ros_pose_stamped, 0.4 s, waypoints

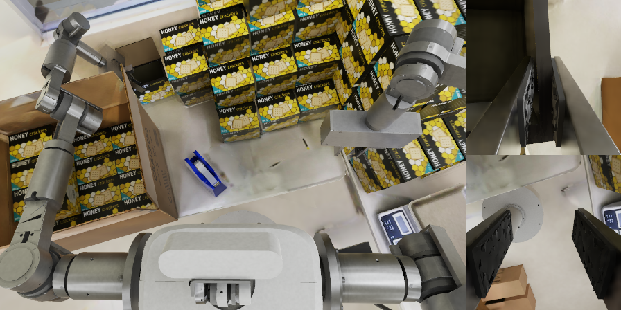R 280 -271 460, 0 0 -100, -5 -100 0, 41. L 656 381 117, -8 -49 -87, -94 -26 24, 9. Camera 52 -37 1179, 29 5 -95, 0 -100 -5
right_pose: {position: {x: 0.2799, y: -0.2707, z: 0.4598}, orientation: {x: -1.000, y: 0.026, z: 0.002, w: 0.000}}
right_gripper: {position: 0.0412}
left_pose: {position: {x: 0.6560, y: 0.3808, z: 0.1168}, orientation: {x: 0.786, y: -0.562, z: 0.113, w: 0.233}}
left_gripper: {position: 0.0094}

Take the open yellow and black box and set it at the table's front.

right_pose: {position: {x: 0.2813, y: -0.2699, z: 0.4618}, orientation: {x: -1.000, y: 0.026, z: -0.001, w: 0.000}}
right_gripper: {position: 0.0400}
left_pose: {position: {x: 0.6182, y: 0.3950, z: 0.2018}, orientation: {x: 0.745, y: -0.559, z: 0.128, w: 0.340}}
left_gripper: {position: 0.0000}
